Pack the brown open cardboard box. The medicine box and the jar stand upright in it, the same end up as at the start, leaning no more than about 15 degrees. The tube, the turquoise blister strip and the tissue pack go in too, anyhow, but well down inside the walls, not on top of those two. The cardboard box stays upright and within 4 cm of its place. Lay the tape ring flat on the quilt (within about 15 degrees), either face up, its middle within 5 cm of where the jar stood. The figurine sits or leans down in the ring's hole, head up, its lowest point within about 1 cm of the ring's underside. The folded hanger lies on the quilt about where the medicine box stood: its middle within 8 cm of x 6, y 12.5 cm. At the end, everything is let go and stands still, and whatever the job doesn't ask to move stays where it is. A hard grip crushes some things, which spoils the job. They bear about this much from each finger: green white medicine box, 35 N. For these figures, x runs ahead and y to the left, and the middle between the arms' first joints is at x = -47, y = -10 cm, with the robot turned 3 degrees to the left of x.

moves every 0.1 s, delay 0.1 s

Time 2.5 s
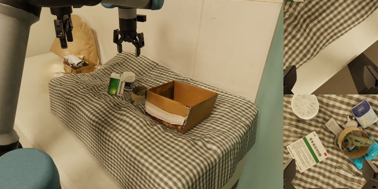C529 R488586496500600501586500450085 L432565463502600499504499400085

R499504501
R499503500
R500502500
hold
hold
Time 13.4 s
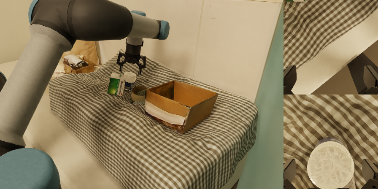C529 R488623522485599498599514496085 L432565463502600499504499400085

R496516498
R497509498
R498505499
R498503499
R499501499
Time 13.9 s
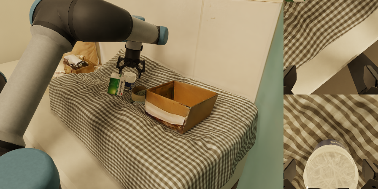C529 R487627522485599498599515496085 L432565463502600499504499400085

R499500500
hold
hold
hold
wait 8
R500500500500500501460
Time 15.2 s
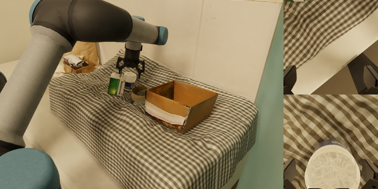C529 R486627522485599498599515496085 L432565463502600499504499400085

R500500500500500501460
R500500500500500501460
hold
R501500499500500500460
R501500499500500500460
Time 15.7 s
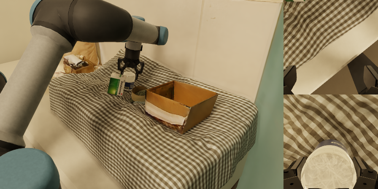C529 R486627522485599497599515496060 L432565463502600499504499400085

R501500499500500500460
R501500500500500500460
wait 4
R500490500
R500480501
R501458502
R503437503
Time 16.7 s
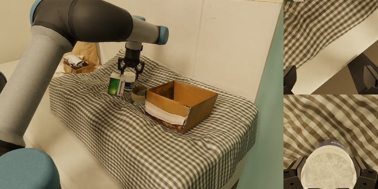C529 R487625522484599497599516496060 L432565463502600499504499400085

R506419501
R508406499
R518408484500500498490
R528413470
R540429452500501496490
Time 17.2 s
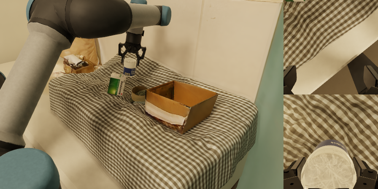C529 R489605521484599496599516496060 L432565463502600499504499400085

R549444438500501495490
R555456428499501494490
R559465421499501494490
R561472418499501494490
R563476417499501494490
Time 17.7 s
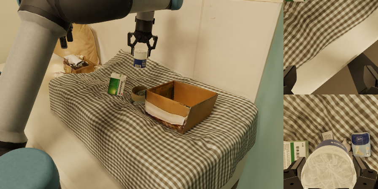C529 R505588501489599495599511494060 L432565463502600499504499400085

R566482418499501494490
R568486419499501494490
R570490420499501494490
R571493421499501494490
R572494421499501494490
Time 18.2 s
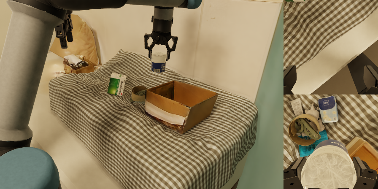C529 R525585477495600494600505493060 L432565463502600499504499400085

R572495421499501494490
R569496425499501494490
R565496429499501494490
R554496441499500495490
R543496452499500496490
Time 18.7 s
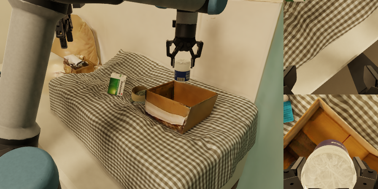C529 R546584454500600493600500492060 L432565463502600499504499400085

R528496468499500497490
R517496480
R509497489
R504497494
R502497497
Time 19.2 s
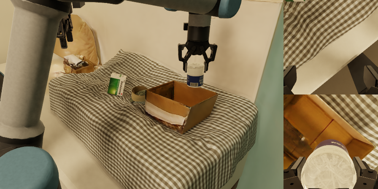C529 R553584447502600492600498492060 L432565463502600499504499400085

R501497499
R500497500
R499498500
hold
hold
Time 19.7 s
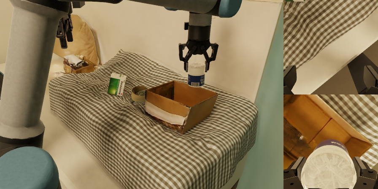C529 R553583446503600492600497492060 L432565463502600499504499400085

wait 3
R502511501
R505520502
R506539500
R506555498
R505568496
R504576494
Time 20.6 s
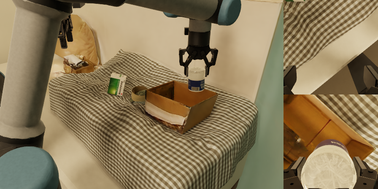C529 R554592446503600492600496492060 L432565463502600499504499400085

R503572494
R502566494
R502555495
R502545495
R501532496
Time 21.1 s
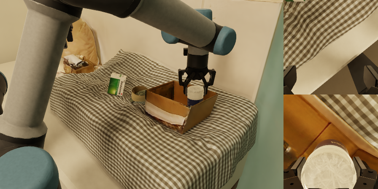C529 R555611445503600492600496492060 L432565463502600499504499400085

R501521497
R501513498
R501508499
R501506499
R501505499
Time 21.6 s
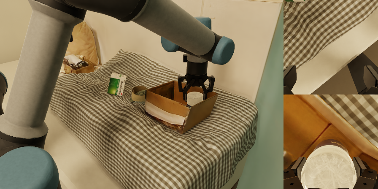C529 R555615444503600492600496492060 L432565463502600499504499400085

R501504499
R501503499
R500502499
hold
hold
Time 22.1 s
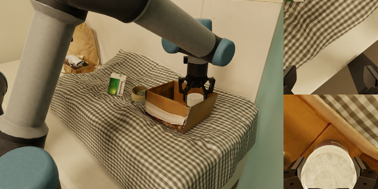C529 R555616444502600492600497492060 L432565463502600499504499400085

hold
hold
R500499501500500500514
R500499501500500500510
R500499501500500500510
R500499501500500500510
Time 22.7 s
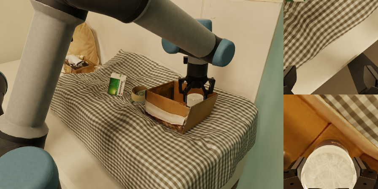C529 R555616444502600492600497492062 L432565463502600499504499400085

R500499501500500500509
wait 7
R500490500
R500479501
R499458503
R498439505
